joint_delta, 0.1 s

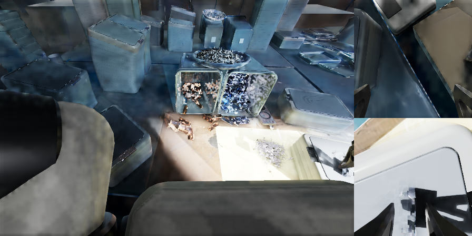R joints -60 109 -79 -103 -51 -49 -24, 228 -481 108, 2 0 -100, 65 76 1, 33. L joints -28 134 -46 -91 51 -89 -99, 194 480 302, -21 -31 -93, -82 58 0, 89. Torso joints 555. Base. Camera 64 61 531, 68 0 -73, -1 -100 -1

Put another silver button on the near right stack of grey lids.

R500499503501505486491501 B500500500
